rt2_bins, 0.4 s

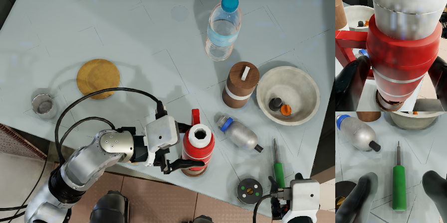R 251 -246 53, 85 18 -50, 21 -98 -1, 43. L 274 -54 136, 23 -90 -38, -95 -29 13, 59. Camera 87 -28 937, 30 4 -95, 15 -99 0

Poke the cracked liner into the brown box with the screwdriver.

0 128 128 128 128 128 128 102 125 128 118 131 122 124 88
